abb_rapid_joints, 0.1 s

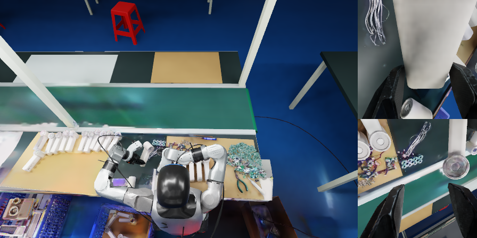R joints -116 -35 80 -27 2 31 59, 250 85 203, 42 38 -83, 10 88 46, 46. L joints -48 90 -36 -4 -51 58 -72, 236 208 113, 3 -59 -81, -70 -59 41, 43. Camera -150 -32 1132, 55 4 -84, 3 -100 -2
T_ROB_R: MoveAbsJ [-115.6,-35.3,80.2,-27.1,2.4,31.0,58.7], vmax, fine, tool0;
T_ROB_R: g_MoveTo 46.0;
T_ROB_L: MoveAbsJ [-47.9,89.8,-36.4,-3.9,-51.0,58.3,-71.5], vmax, fine, tool0;
T_ROB_L: g_MoveTo 43.0;

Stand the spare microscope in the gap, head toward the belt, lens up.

T_ROB_R: MoveAbsJ [-114.8,-37.5,83.1,-32.6,-8.8,24.9,57.2], vmax, fine, tool0;
T_ROB_R: g_MoveTo 46.3;
T_ROB_L: MoveAbsJ [-50.5,82.6,-35.3,-2.7,-66.0,68.4,-65.5], vmax, fine, tool0;
T_ROB_L: g_MoveTo 0.0;
